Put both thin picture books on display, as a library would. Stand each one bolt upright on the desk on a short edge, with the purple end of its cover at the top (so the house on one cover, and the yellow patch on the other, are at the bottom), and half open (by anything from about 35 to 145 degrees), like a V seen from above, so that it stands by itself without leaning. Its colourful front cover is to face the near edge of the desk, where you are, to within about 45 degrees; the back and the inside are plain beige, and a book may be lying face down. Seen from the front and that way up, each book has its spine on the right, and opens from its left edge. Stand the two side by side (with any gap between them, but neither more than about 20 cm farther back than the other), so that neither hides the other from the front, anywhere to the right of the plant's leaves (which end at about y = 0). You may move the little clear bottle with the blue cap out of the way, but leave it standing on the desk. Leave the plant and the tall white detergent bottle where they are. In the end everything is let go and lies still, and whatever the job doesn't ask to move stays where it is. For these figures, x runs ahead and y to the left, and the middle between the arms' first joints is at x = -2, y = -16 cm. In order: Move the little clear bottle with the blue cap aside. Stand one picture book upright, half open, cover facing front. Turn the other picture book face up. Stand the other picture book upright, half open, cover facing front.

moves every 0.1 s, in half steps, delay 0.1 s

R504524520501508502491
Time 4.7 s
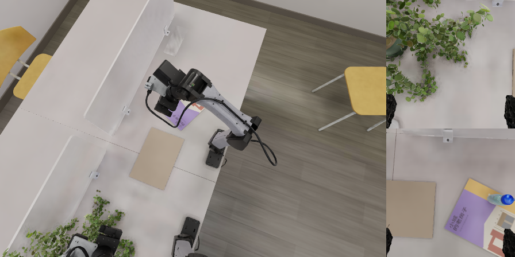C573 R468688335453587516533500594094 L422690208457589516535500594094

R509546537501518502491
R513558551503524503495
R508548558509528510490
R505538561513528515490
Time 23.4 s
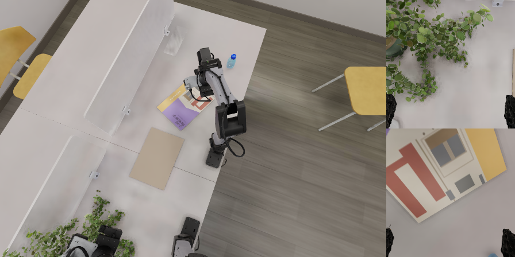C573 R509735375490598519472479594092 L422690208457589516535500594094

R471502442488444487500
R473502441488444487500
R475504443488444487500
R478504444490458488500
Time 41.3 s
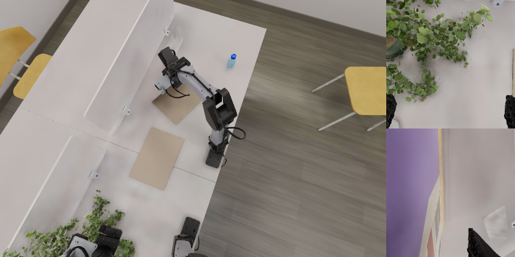C573 R472730384480592535434461565037 L422690208457589516535500594094

R477488509493504492500
R477488509493504492500
R483492505492502488485
R488496501492502486485
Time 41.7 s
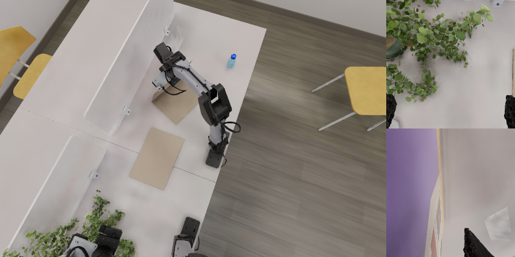C573 R469730386486594531433468567027 L422690208457589516535500594094

R491496498495502489493
R493498496496502493500
R494498493498502494500
R493498496
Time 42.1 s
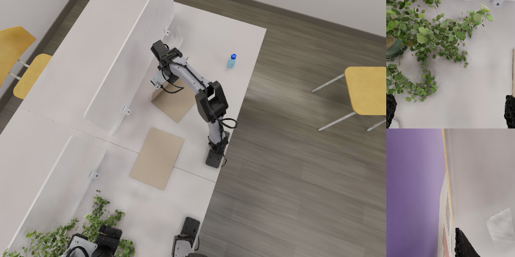C573 R469729387489595529433472568017 L422690208457589516535500594094

R493496496499500496484
R491496496499500496484
R491498496501498498495
R500504494
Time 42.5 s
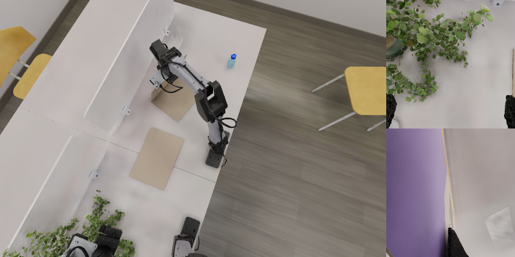C573 R468729387490595529433472569005 L422690208457589516535500594094

R501504496
R501504496
R501504496
R501504496
R501504496
R501504496
R501504496
R501504496
R501504496
R501504496
R501504496
R501504496
R501504498
R501504496
R501504496
R501504498498500499514
R501504496498500499508
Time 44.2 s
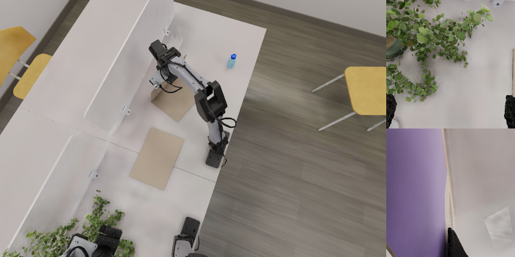C573 R468728387490595529433472568006 L422690208457589516535500594094

R501504498498500499505
hold
hold
hold
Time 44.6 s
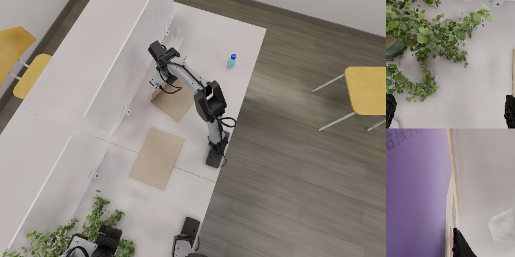C573 R468729386492596528432474568014 L422690208457589516535500594094

hold
R499494502
R500490500
R501490502501500502487
R501490502501500502487
R506494498500502500494
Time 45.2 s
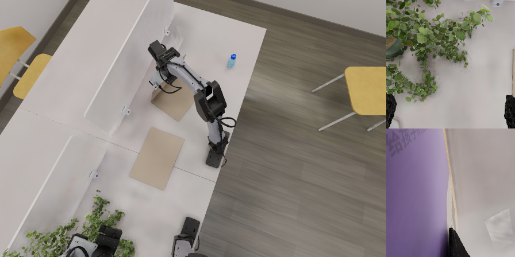C573 R467729386490595529432472568006 L422690208457589516535500594094

R510496497
R508496498
R508496498
R508496498
R508496498
R508496498
R506498498
R506498498
R505498496
R505498496
R505498496
R506498498
R506498498
R505498496
R503498497
R504498499
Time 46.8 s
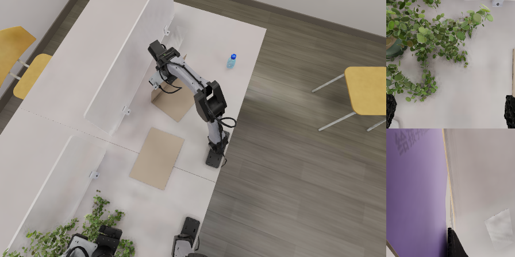C573 R467728386490595528432473569005 L422690208457589516535500594094

hold
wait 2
R500498500500498500514
R500498500500498500507
hold
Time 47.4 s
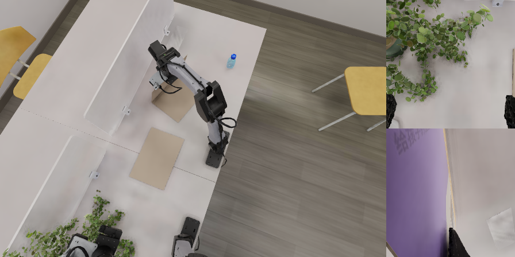C573 R468729386492596528432474569011 L422690208457589516535500594094

R487496506502498506500
R485496506502498508500
R485496506502498508500
R485496506502498508500
R490494507502486506500
R493494510502472506500
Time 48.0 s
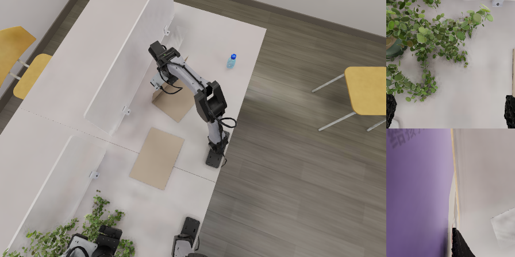C573 R469729385494596527431476568012 L422690208457589516535500594094

R493494510502476506500
R495494510502484506500
R492494507502490506488
R491494505502494506488
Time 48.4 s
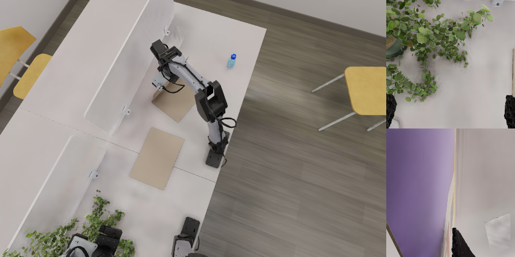C573 R469729386491596527425476562007 L422690208457589516535500594094

R493496504
hold
hold
hold
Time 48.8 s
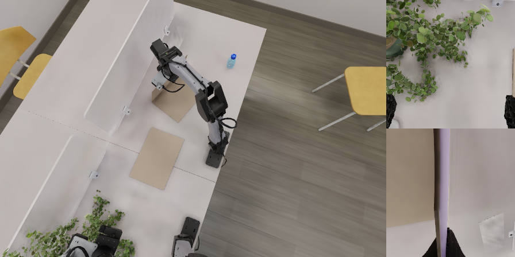C573 R469728387489595528424474560002 L422690208457589516535500594094

hold
hold
hold
hold
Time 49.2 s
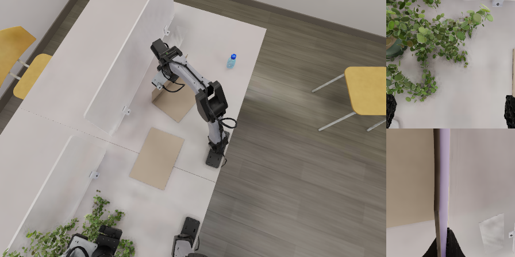C573 R469728387489596527424474560002 L422690208457589516535500594094

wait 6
R517478508494516502499
R535458515487532504499
R553452524483546505499
R562468522476554503499
R566494512471556502499
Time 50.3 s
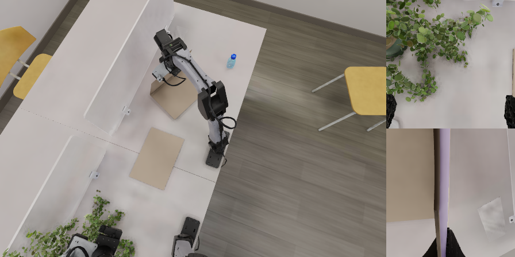C573 R472718392487595528434470569002 L422690208457589516535500594094

R564506504469556501499
R562508505470556504499
R557502511475558507499
R553500518481558512499
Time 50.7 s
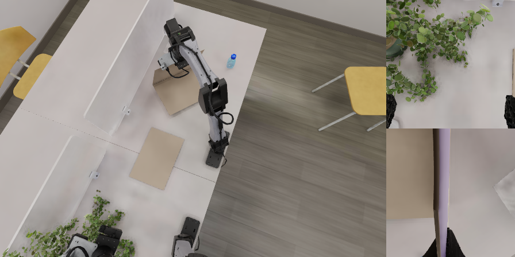C573 R482715397489597523456475586002 L422690208457589516535500594094

R550498521485558513499
R546500522487558514499
R542502523488558516499
R540502522490558515499
